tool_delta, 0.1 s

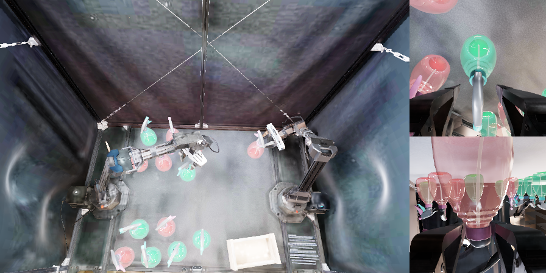R 328 1118 505, -90 25 -36, 36 -6 -93, 27. L -51 1085 374, -21 96 -19, 70 1 -71, 52. Camera 1245, 3 90 44, 100 -3 0

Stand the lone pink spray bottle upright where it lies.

R502501501500500500519 L493501490499504501460
